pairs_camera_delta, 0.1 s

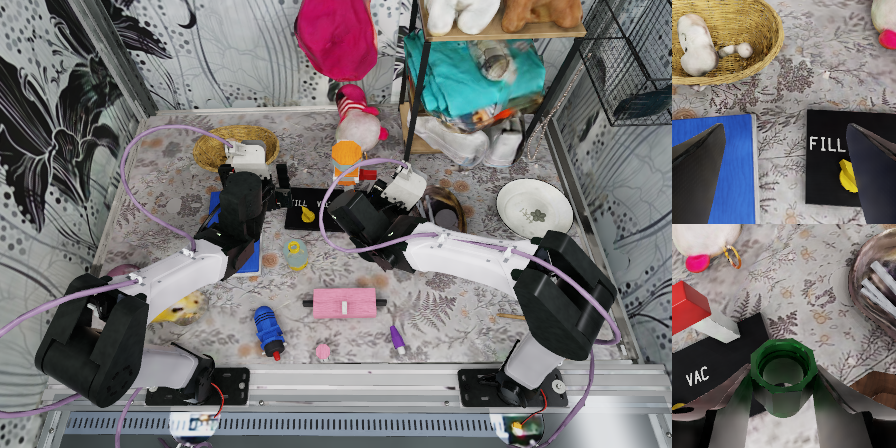R 99 -41 857, 26 -57 78, 88 47 4, 39. L -153 -95 864, 4 -71 70, 100 0 -5, 81. Camera 852, -3 -50 -86

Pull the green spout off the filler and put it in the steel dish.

R: position x=+51 y=-7 z=+3 rotation rx=-15.1 ry=-9.4 rz=+17.6 grip=-39 | L: position x=+0 y=+0 z=+0 rotation rx=-0.1 ry=+0.0 rz=+0.0 grip=+1
